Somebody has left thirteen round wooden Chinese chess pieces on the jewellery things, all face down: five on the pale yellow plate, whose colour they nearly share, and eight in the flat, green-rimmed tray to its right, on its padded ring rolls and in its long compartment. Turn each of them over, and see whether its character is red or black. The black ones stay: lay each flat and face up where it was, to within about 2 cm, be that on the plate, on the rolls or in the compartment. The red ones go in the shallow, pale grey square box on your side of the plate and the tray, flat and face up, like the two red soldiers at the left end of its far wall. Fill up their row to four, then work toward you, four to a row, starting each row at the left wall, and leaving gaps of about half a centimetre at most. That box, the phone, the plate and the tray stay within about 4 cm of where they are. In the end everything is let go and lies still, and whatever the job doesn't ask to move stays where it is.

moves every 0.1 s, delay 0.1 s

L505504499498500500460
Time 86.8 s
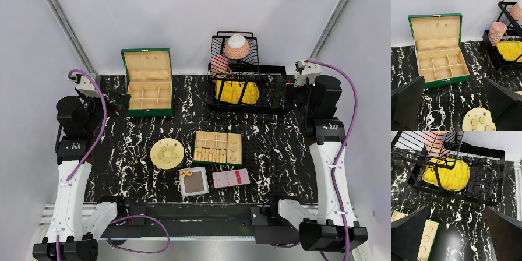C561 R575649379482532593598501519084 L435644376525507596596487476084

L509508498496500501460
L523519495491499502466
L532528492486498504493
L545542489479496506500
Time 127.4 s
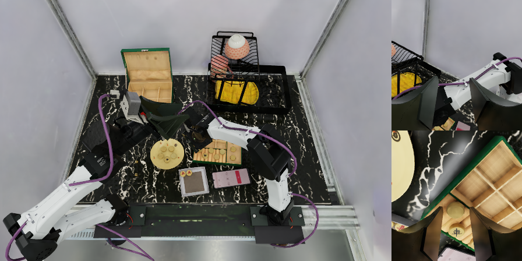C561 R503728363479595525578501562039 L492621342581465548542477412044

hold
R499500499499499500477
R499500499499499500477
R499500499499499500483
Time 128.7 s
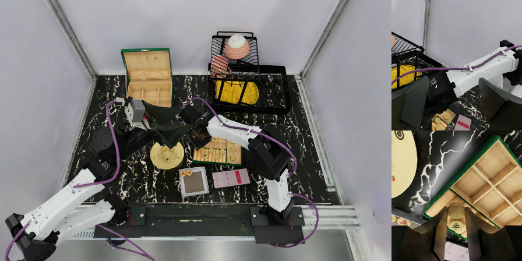C561 R503723364480595524578501563025 L492635342582470549543476413071

R506460492488504518490 L499553498504500496500
R507453490482507527490 L499551497506500495500
R506440487475509540490 L498546497507500494500
R505434480469511548490 L499543497507500493500
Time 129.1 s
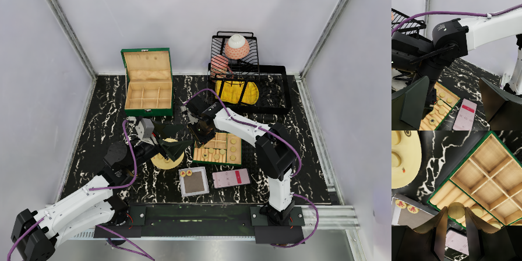C561 R506717364468594514580519558025 L492656342583473549543474414071

R504434472463510553490 L499531497508500493500
R501435467459509555490 L499524498507500493500
R497432466459508558490 L498504497508500493500
R496427468460508560490 L497489496509500492500
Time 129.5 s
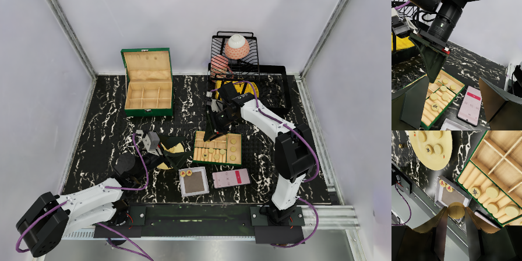C561 R512704360426567492564573524025 L493676342583475549543474414071

R496424472464508558490 L499481497509500492500
R496420477468507557490 L501487499506500495500
R491425481477504548490 L509495503503500497500
R488431483484501540490 L517498507
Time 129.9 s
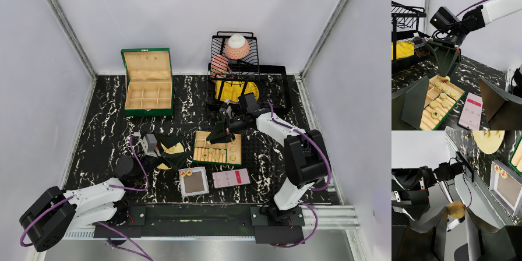C561 R511693355404526491527595486025 L493672342582468548542476412071

R485441480490499531490 L523497510503499498500
R483448474493497524490 L524490514504498497500
R484454472496496519490 L516482512506497495500
R487459472499495515490 L508476509507497493500
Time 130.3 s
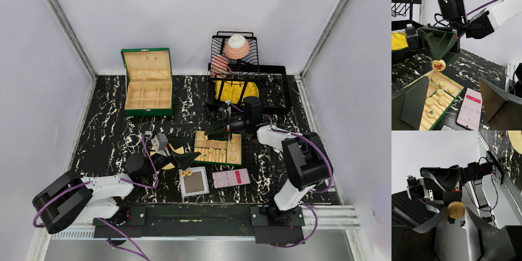C561 R507686354401508492509597476025 L501677344584472547541475412071

R492465479501496511490 L502479506506497494500
R497473488503498508490 L501483504505497495500
R500481492503498505490 L501485504505498496500
R500487492503498503490 L502486503504498497500
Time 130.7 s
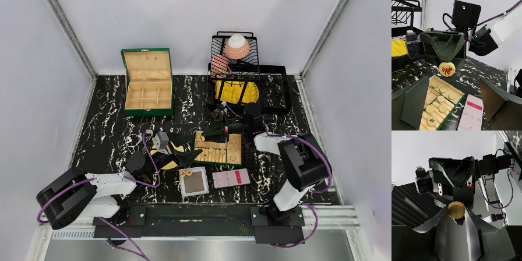C561 R505680351400499490502597476025 L501675345583469547541475412071

R499491492502498502490 L502487504504498497500
R499492493 L501489503503498498500
R499493493 L500494502502499498476
R500495494 L500498501501499500476
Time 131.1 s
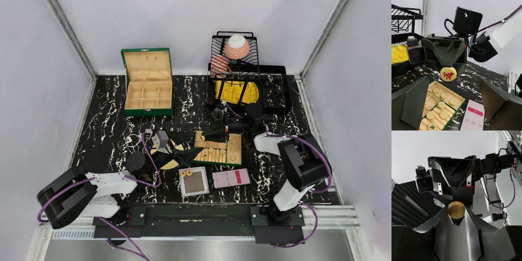C561 R505679350401498489501597476025 L501672346581466547542477412065

R500496496 L500500500500500500483
R500497498
hold
hold
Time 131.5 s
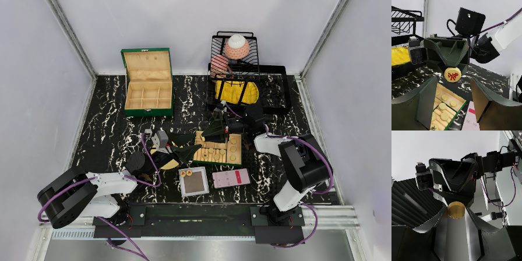C561 R505678349401498488500597477025 L501672346581465547542478412048

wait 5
L502501501
L504501502
L508501505
L511503507
L512504506
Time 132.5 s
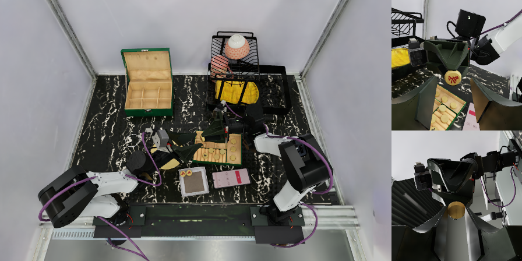C561 R505678349401498488500597478025 L503671347581465547542478412048

L510503505
L505500502
L502499502
L500498501
